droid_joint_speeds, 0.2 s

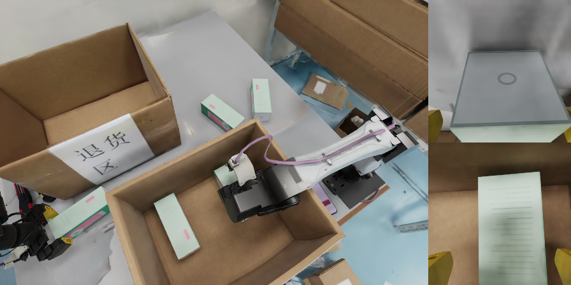R joints 81 114 96 -61 31 81, 149 -77 124, 54 8 -84, -2 -99 -11, 83. L joints 2 100 67 -52 20 -99, 325 436 62, 9 -34 -94, 98 18 3, 94. Camera 10 86 777, 40 -24 -88, -52 -86 0

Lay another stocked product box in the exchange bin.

[0.03, -0.07, 0.56, -0.31, 0.15, -0.06, 0.12, -0.05, 0.19, 0.07, -0.03, -0.02, -0.01, 0.00]
